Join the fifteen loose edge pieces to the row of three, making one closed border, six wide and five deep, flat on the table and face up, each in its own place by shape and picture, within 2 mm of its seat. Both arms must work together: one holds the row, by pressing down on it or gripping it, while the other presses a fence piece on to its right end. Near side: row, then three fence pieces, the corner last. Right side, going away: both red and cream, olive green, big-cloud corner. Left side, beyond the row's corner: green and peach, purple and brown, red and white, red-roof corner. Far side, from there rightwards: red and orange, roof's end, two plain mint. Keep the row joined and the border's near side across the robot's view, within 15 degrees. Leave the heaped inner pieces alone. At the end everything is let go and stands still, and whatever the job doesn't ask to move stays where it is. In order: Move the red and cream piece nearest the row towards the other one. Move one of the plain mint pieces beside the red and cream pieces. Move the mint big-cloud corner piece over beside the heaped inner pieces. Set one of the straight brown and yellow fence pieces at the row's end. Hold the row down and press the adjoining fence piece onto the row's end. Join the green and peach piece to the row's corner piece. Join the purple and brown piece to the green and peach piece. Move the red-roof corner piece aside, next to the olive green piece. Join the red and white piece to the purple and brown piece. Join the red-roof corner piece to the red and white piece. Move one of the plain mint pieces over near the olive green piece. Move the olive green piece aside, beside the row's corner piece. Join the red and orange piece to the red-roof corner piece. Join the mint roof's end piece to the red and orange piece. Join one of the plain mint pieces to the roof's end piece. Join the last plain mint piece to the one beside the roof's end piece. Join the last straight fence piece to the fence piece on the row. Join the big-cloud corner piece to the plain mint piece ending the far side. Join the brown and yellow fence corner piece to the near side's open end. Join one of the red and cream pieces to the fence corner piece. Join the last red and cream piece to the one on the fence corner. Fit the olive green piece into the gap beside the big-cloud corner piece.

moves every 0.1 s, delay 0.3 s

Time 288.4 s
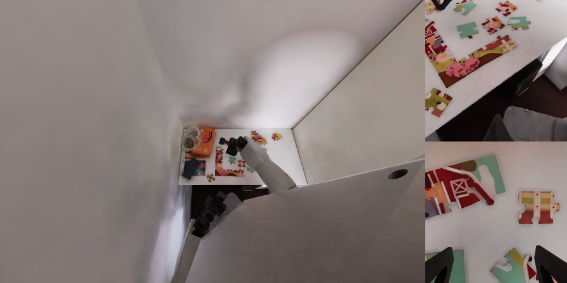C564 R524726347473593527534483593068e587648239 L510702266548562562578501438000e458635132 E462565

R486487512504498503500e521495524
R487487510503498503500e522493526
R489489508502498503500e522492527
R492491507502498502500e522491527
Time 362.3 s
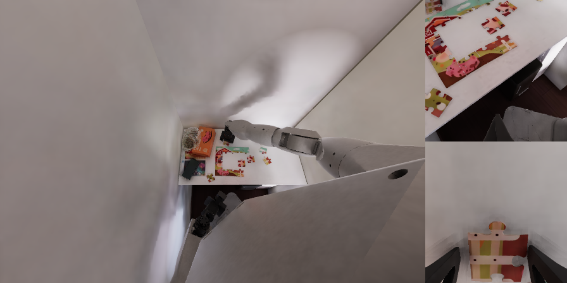C564 R524745368498600501595502468054e590631304 L510702266548562562578501438000e458635132 E462565

R501500499500500500492
R501500499500500500492
R501500499500500500492
R501500500500500500495
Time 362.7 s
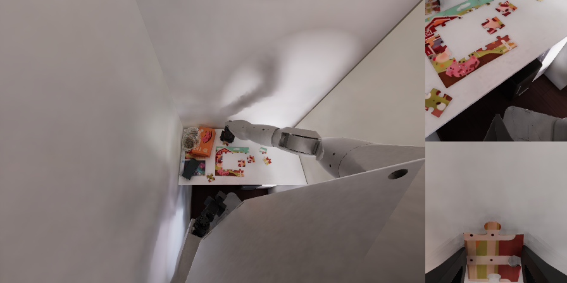C564 R524745368498600501595502468044e590631304 L510702266548562562578501438000e458635132 E462565

R502494501500500500506
R503488503
R509479489500492500500
R516471478500484500500
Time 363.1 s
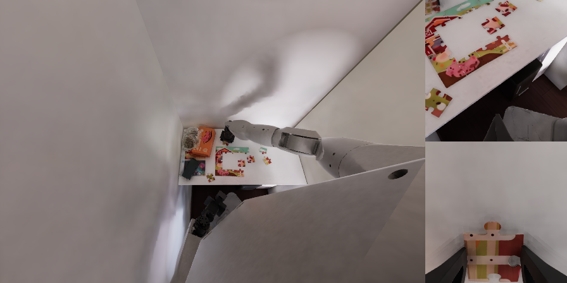C564 R524745367498600501595502468044e592630304 L510702266548562562578501438000e458635132 E462565

R515480485501468500500
R512494497502456499500
R505496507502453499500
R493489513502453501500
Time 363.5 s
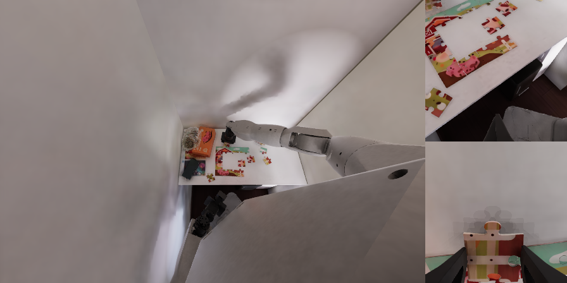C564 R527739359498600500600502493044e600627305 L510702266548562562578501438000e458635132 E462565

R500484505502468501500
R510482491502483500500e521475517
R518487477501487500500e527475512
R522492472500487500500
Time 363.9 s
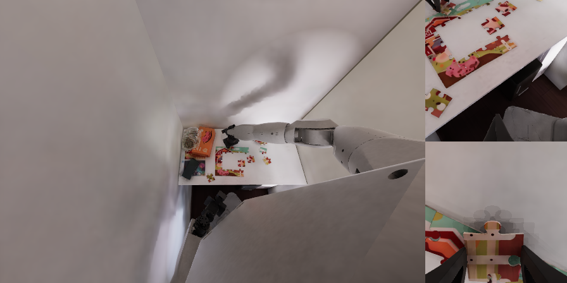C564 R528739356499600499584501554044e605620311 L510702266548562562578501438000e458635132 E462565

R518492475501487500500
R515492474501487500500
R516495471500487500500
R516496469499487501500e515482506
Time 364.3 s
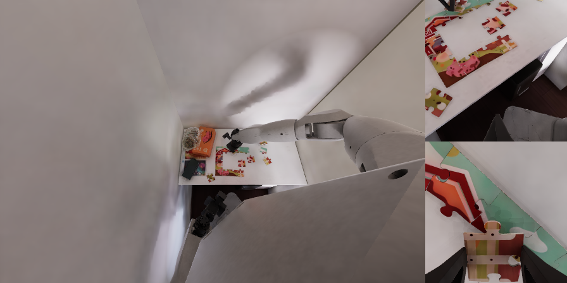C564 R536736345499600500573501568044e614613314 L510702266548562562578501438000e458635132 E462565

R518497470500488500500e513482507
R516495474501488500500
R510492481502487502500
R511493477500487501500
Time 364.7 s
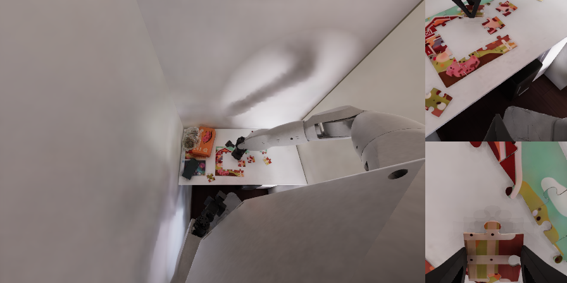C564 R545738327501600497558502581044e620608314 L510702266548562562578501438000e458635132 E462565

R516497471500487500500
R515499470500487500500
R514500472499488500500e505491503
R507498485500493500500e501493505
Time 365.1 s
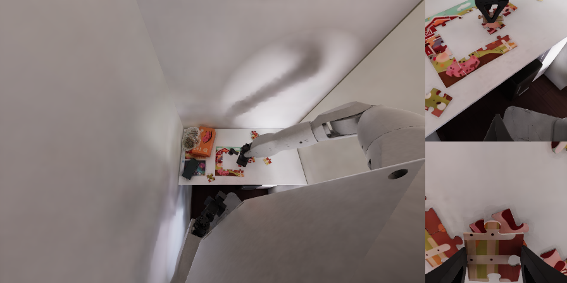C564 R549736319500600500542501591044e625604315 L510702266548562562578501438000e458635132 E462565

R502501496501493501500
R495503504502491502500
R499505497501491501500
R502506494500492500500
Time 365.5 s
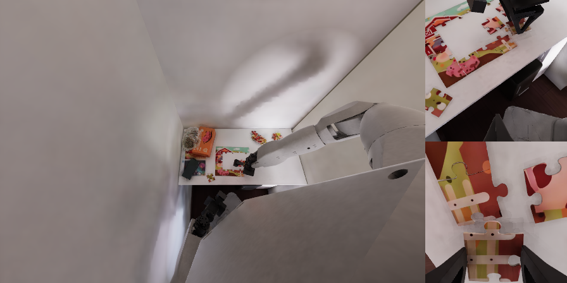C564 R555738307501600498528502596044e626602314 L510702266548562562578501438000e458635132 E462565

R500503495499495500500
R498502500500495500500
R497503502501494501500
R496503502501494501500e499504497
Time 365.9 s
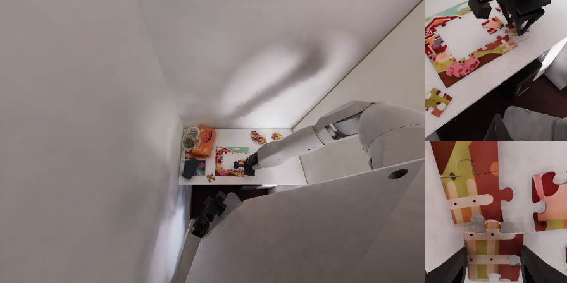C564 R557740304501600497518503598044e625603315 L510702266548562562578501438000e458635132 E462565

R498503500501493500500e500505495
R500504497500493500500
R502504495499495500500
hold
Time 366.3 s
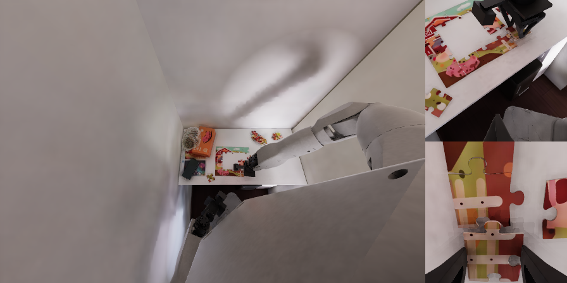C564 R555742306500600500508500600044e625604314 L510702266548562562578501438000e458635132 E462565

R497499505
R496498505
R496498504
R496498504
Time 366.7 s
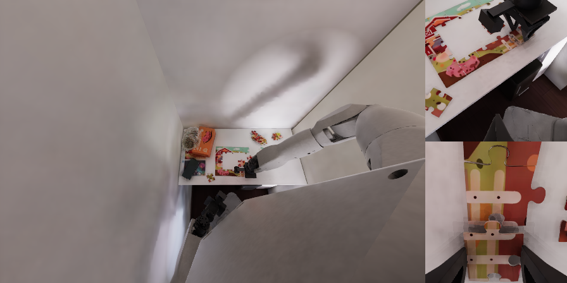C564 R558743302501600498503502600044e625605314 L510702266548562562578501438000e458635132 E462565

R496498504
R497498503
R498498503
R498499502
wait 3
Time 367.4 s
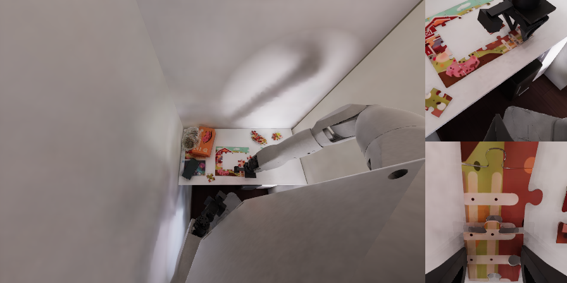C564 R557743303501600498504502600044e625605314 L510702266548562562578501438000e458635132 E462565

hold
R500501500
R501504499
R500503499
R501501498
R501500498
R501500498
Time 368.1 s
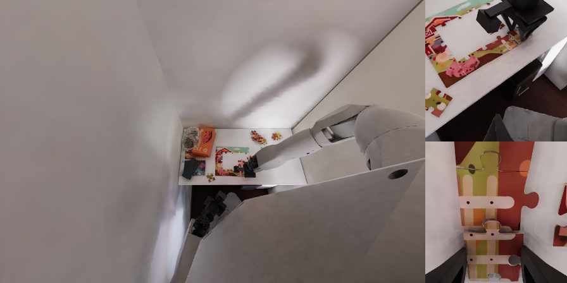C564 R557744304501600498504502600044e624605314 L510702266548562562578501438000e458635132 E462565

hold
R502500497
R502500495
R502500496
R502500497
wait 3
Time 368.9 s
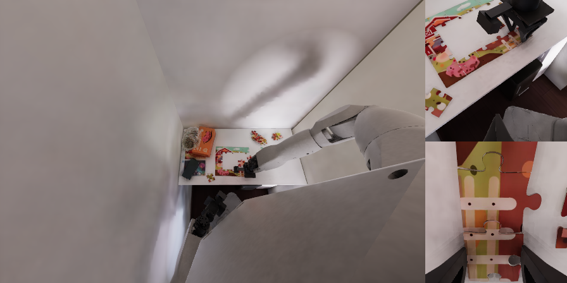C564 R557745303501600498504502600044e624605313 L510702266548562562578501438000e458635132 E462565

R500499499500500500514
R500499500500500500506
hold
hold
hold
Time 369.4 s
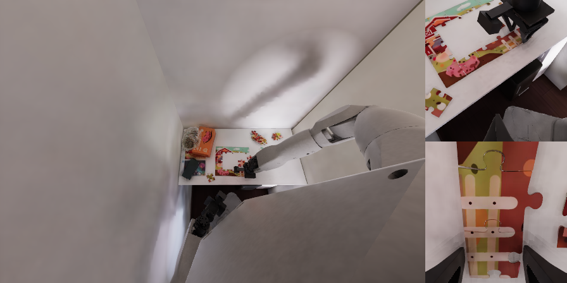C564 R557745303501600498504502600053e624605313 L510702266548562562578501438000e458635132 E462565

hold
R500492500
R500485500
R500485500
R504490504
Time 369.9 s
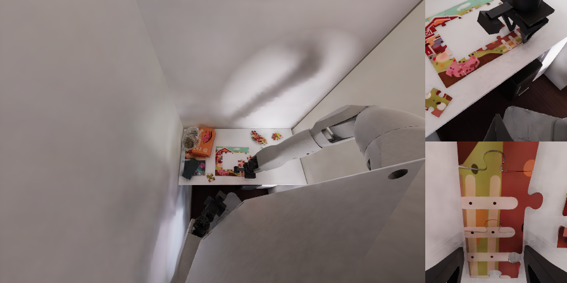C564 R556744302500600498503502600050e625605313 L510702266548562562578501438000e458635132 E462565

R502495504
R500497503
R499498502
R499498502
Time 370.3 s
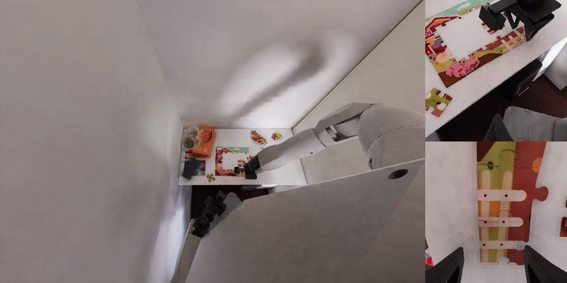C564 R557740301500600498503502600050e626603314 L510702266548562562578501438000e458635132 E462565

R499499502
hold
hold
B496503500
B492506500
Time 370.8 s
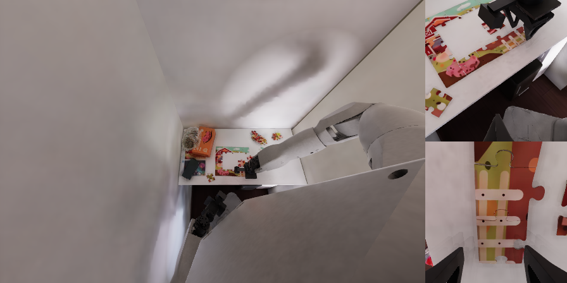C564 R557740301500600498503502600050e626603313 L510702266548562562578501438000e458635132 E462565

B489509500
B486511500
B485512500
B485512500
B485513500
B485513500
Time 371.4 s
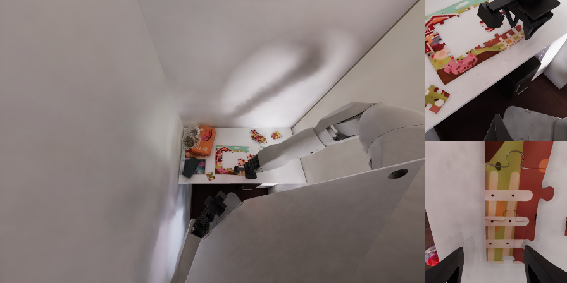C564 R561737298500600498502502600050e630600311 L514699262548562562579501439000e464632128 E462565

B485513501
B485513500
B485513500
B485513500
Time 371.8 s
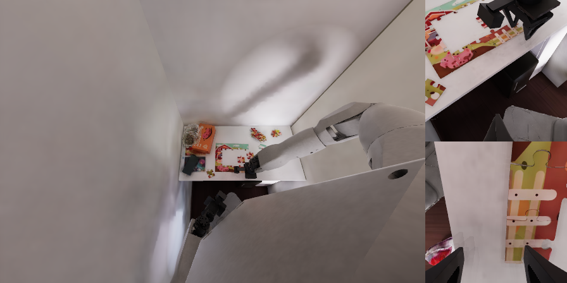C564 R560739301500600498502502600050e629602314 L513701265548562562579501439000e463634130 E462565

B485513500
B485513500
B486513500
B486513500
